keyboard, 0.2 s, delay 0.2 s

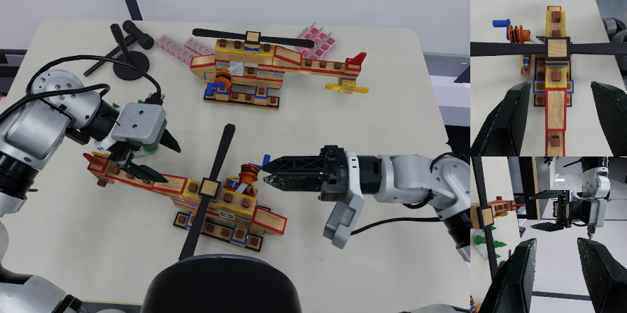R 48 397 156, -99 13 6, -12 -99 4, 33. L -101 448 194, 64 74 -20, -28 -1 -96, 49. Camera 700, 0 91 42, 100 0 0

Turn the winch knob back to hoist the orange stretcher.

esc
